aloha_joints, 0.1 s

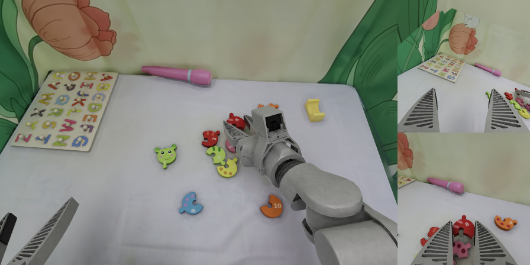R joints -72 -6 -11 -120 0 -60 10, 620 -78 46, 78 29 -55, 35 -94 0, 49. L joints 141 -18 -10 -166 -16 32 -10, 350 273 156, 92 4 -39, 16 -94 29, 119. Camera 268 -11 562, 52 5 -85, 5 -100 -3
[2.453, -0.317, -0.177, -2.901, -0.284, 0.551, -0.182, 0.99, -1.253, -0.103, -0.197, -2.101, -0.002, -1.051, 0.178, 0.41]

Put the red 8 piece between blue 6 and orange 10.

[2.453, -0.317, -0.177, -2.901, -0.284, 0.551, -0.182, 0.99, -1.247, -0.102, -0.197, -2.114, -0.001, -1.061, 0.179, 0.29]
